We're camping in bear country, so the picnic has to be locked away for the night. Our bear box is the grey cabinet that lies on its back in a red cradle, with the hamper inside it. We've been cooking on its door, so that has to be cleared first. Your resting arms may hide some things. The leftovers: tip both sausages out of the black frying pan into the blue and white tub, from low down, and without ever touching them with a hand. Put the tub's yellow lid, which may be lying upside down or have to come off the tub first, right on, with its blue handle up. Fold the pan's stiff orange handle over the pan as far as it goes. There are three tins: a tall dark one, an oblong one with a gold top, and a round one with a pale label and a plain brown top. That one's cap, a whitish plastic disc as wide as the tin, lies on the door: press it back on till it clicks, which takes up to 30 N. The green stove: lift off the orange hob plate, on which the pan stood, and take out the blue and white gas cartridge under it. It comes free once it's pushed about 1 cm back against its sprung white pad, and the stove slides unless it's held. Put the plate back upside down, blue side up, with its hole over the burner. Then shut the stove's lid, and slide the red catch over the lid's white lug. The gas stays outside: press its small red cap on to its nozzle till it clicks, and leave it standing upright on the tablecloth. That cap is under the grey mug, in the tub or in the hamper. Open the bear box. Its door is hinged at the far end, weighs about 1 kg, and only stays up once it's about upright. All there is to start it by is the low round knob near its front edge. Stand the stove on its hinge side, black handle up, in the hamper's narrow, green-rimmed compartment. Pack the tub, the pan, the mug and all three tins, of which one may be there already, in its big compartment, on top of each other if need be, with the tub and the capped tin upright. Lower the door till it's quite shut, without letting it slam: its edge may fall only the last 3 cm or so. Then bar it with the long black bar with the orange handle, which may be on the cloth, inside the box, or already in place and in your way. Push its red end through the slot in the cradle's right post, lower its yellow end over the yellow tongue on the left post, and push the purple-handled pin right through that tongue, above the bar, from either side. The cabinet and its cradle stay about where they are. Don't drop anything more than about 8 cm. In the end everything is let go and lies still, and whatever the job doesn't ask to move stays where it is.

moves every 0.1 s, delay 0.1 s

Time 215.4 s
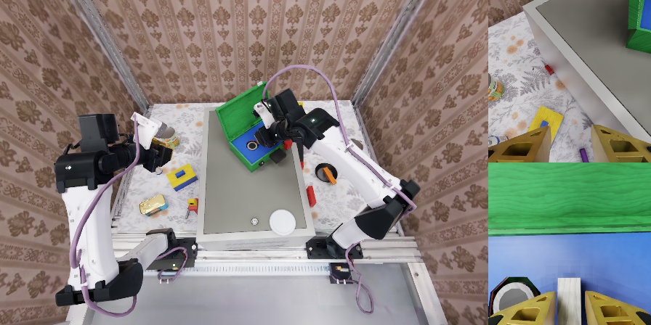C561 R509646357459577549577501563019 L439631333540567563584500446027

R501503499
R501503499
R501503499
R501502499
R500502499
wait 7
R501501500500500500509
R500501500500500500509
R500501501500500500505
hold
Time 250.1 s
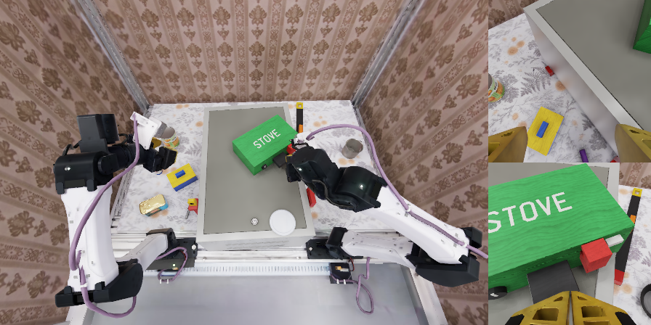C561 R531642333478557579596500527000 L439630332540566563584500446059

L499504501
L499503501
L499503500
L499502500
L499502499
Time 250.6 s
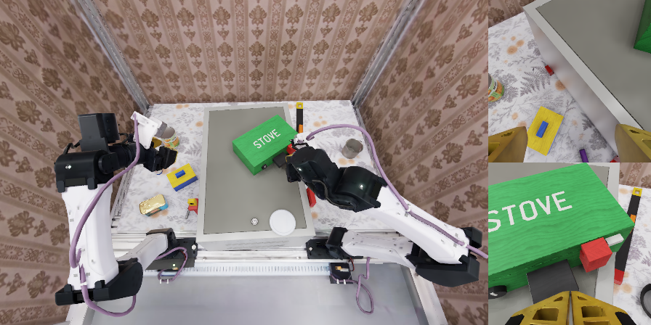C561 R531642333478558579596500527000 L439631333540567563584500446059

L499502499
R498503505501499501500 L499502499
R497507510502498501500 L499502499
R494512518 L499502499
R491512526503499502500 L499502499
R488508527503500502500
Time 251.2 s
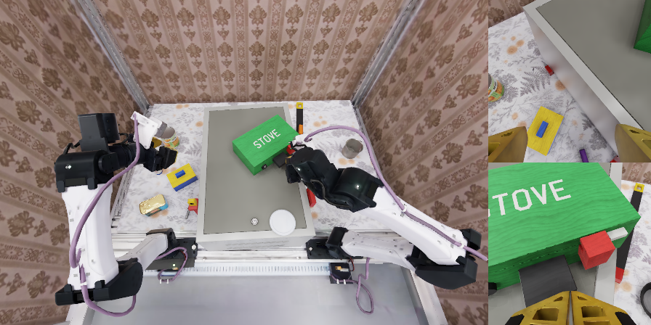C561 R532646334478559577596499528000 L439631333540567563584500446059

R485507526
R486504520
R490501514
R495498512502499502500
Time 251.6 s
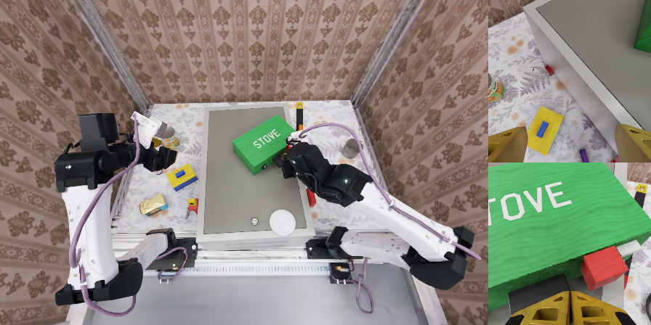C561 R530649339478559578596499528000 L439631333540567563584500446059

R499498513
R504499515
R505498515
R506498515503498501500
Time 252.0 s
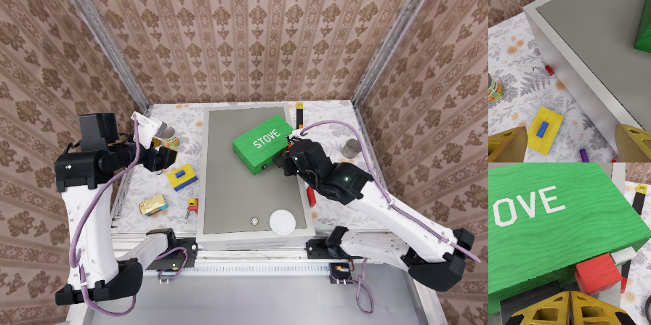C561 R531649341478560577596499528000 L439631333540567563584500446059

R507496515503498501500
R504495513504498502500
R503493512504499502500
R502493511504499503500
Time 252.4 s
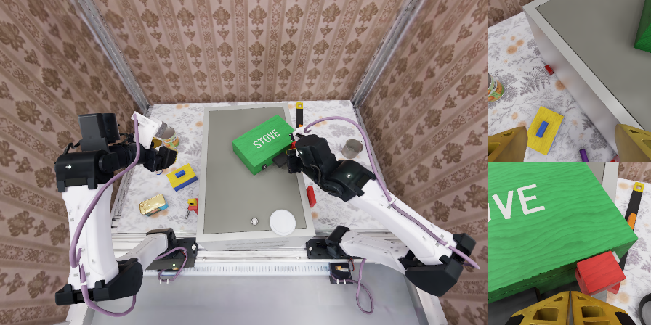C561 R534651343478561576596499529000 L439631333540567563584500446059

R504492512504500503500
R503492512504500503500
R503492512505500502500
R503492512505501502500
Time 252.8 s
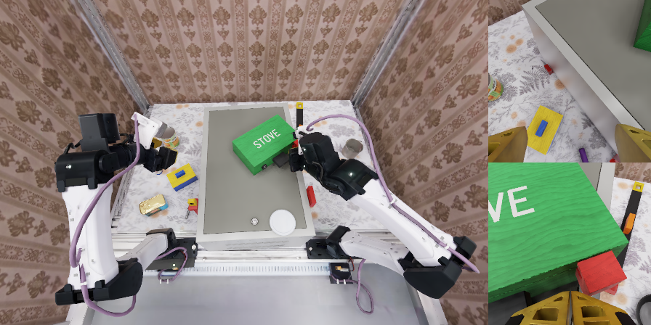C561 R536651345477561576596499529000 L439631333540567562584500446059

R503492511505501502500
R502492510505501502500
R501492509505501502500
R501492509505501502500
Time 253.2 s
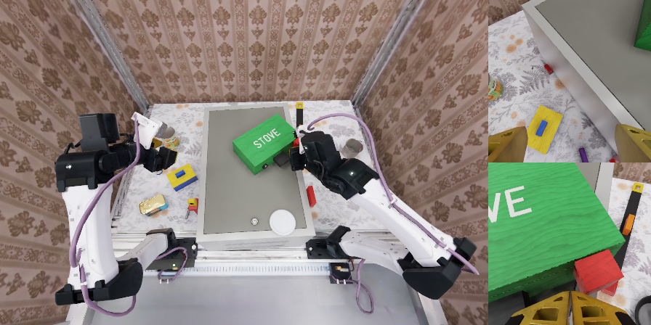C561 R536651345477561576596499529000 L439631333540567562584500446059

R501492509505501502500
R500492509505501502500
R500493508504501502500
R499494505503501502500
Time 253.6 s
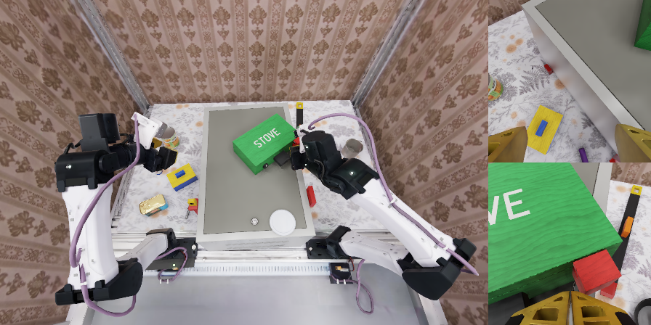C561 R537650346477560577596499529000 L439631333540567562584500446059

R499496504
R499498502
hold
hold
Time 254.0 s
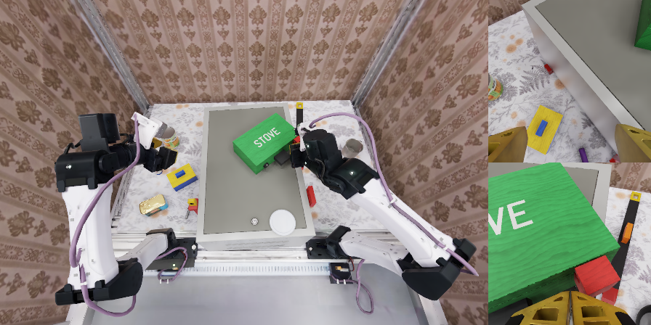C561 R536648348476557579596500528000 L439631333540567562584500446059

R501502499
R501503499
R501502499
R501502499
R501502499
R501502499
R501502499
R498502497498501499500
R496502495498502498500
R497496487498502498521
R499490480498502498521
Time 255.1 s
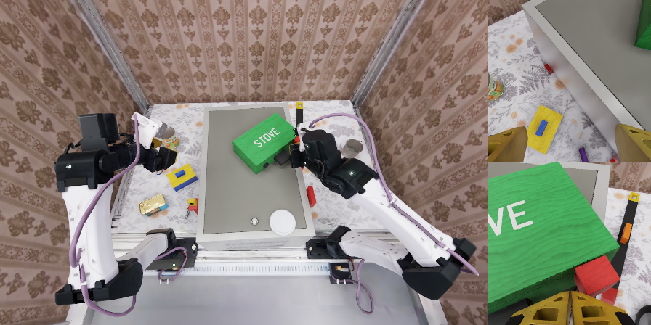C561 R536649347477557579596499528003 L439631333540567562584500446059

R504482475499502500539
R509476473500502501525
R512477474501502502527
R512479476501501503515
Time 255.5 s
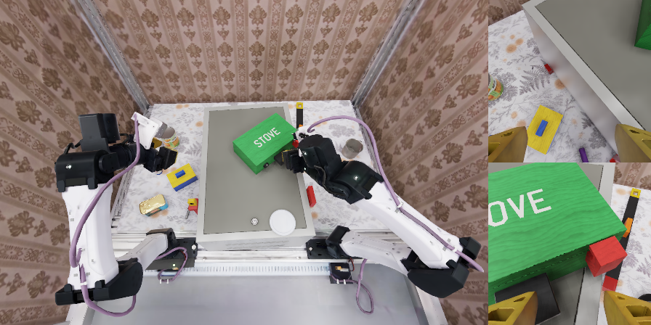C561 R535645340477559578596498529049 L439631333540567562584500446059

R509487484500501502507
R506492491
R503494495
R502494496
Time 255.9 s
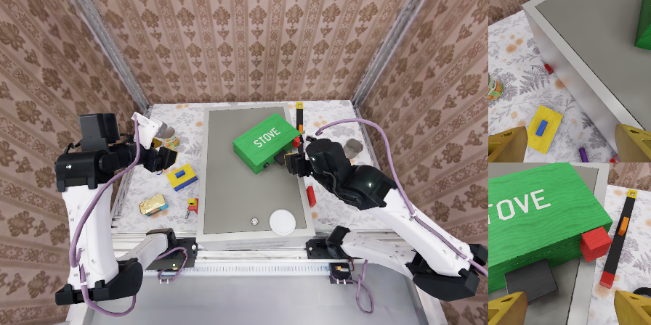C561 R538643336477558578596499529060 L439631333540567562584500446059

R501493497
R501493497
R501494498
R501497498
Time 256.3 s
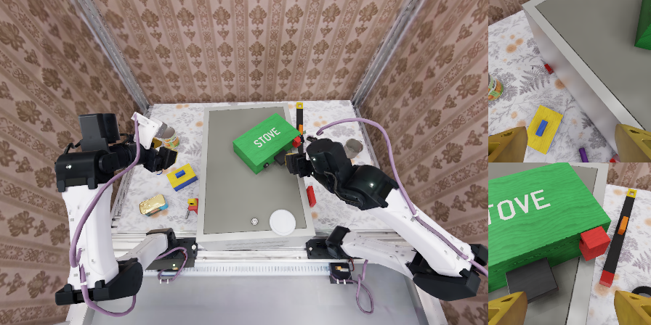C561 R538642336477558578596500528060 L439631333540567562584500446059

R501498498
R500498499
R500498499
hold
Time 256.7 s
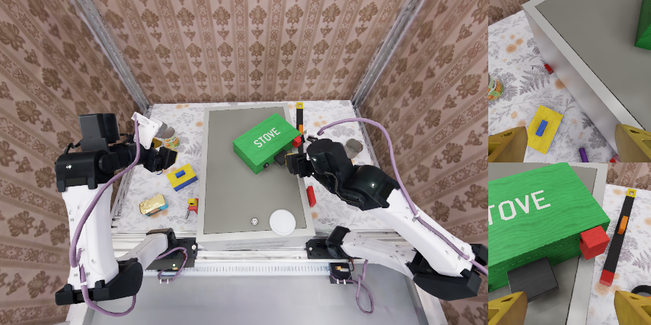C561 R538641335477558578596500528060 L439631333540567562584500446059

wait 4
R498503499504495502500
R497505498507490503500
R493511496510485505500
R487514497512480505500
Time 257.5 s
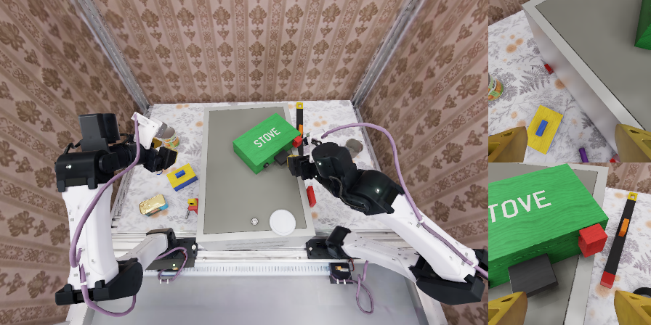C561 R539642334473555579595501531060 L439631333540567562584500446059

R481514498513478506500
R479511498513477506500
R479504500511480505500
R480500500511482505505
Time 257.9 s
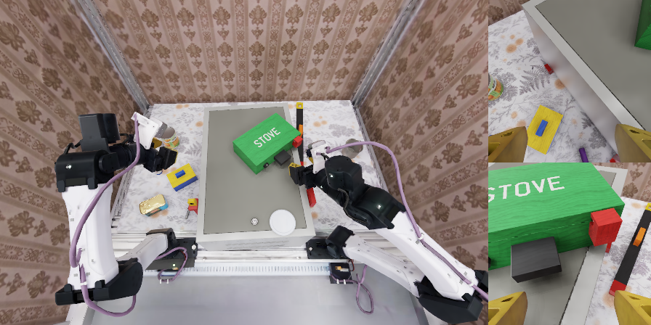C561 R539648332460546579590502544060 L439631333540567562584500446059

R481501499510484504505
R483505498510485504500
R485503498509486503500
R486503498508487503500
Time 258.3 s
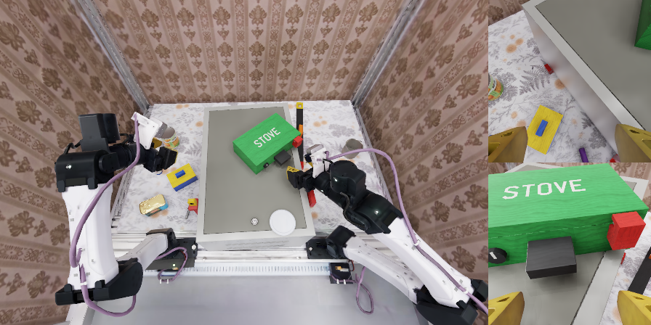C561 R536649331450540577584502554064 L439631333540567562584500446059

R486503498508488503500
R487504498507490502500
R489502499506492502500
R491499501505494501500
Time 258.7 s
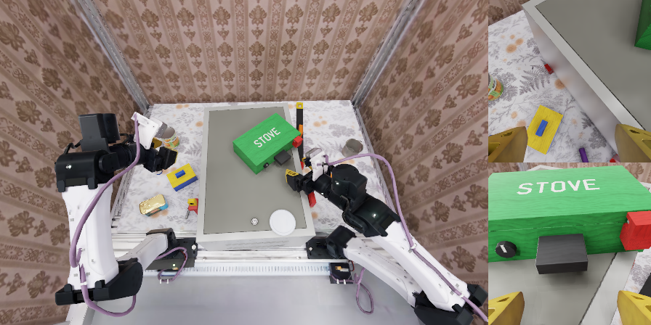C561 R535651330444536575581502559064 L439631333540567562584500446059

R492499501504494501500
R493501501504495501500
R493501501503495501500
R494500501503496501500
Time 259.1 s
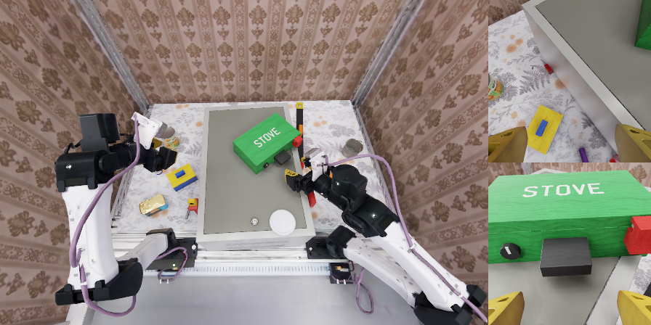C561 R534651330442534574579501561064 L439631333540567562584500446059

R496498501502497501500
R498499501
hold
hold
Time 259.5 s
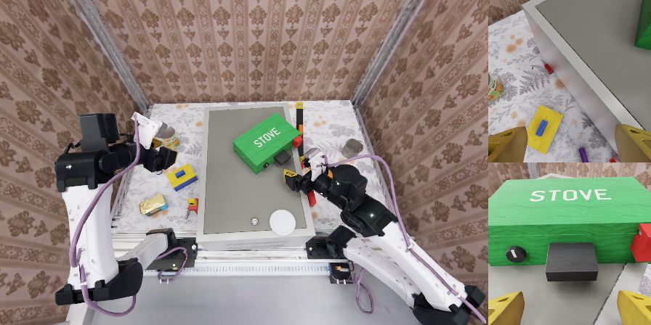C561 R533650330439531573577501564064 L439631333540567562584500446059

hold
hold
hold
R496503506501501500500
R492505512502501501500
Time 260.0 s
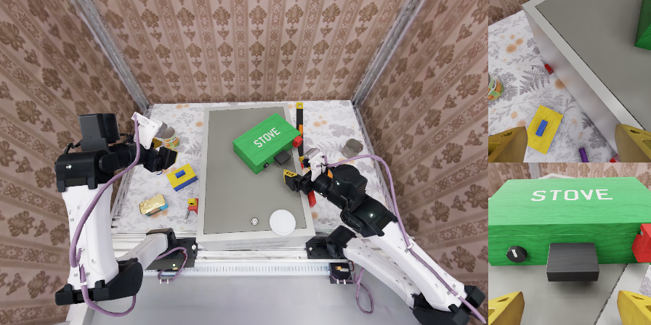C561 R533650330439531573577501564064 L439631333540567562584500446059

R489505516
R488504519
R488501517
R492497512
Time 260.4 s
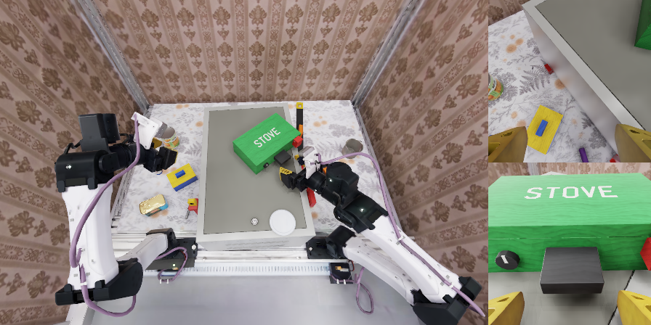C561 R530653334439531573577500564064 L439631333540567562584500446059

R494497509501501501500
R495499509
R494499509
R494498508
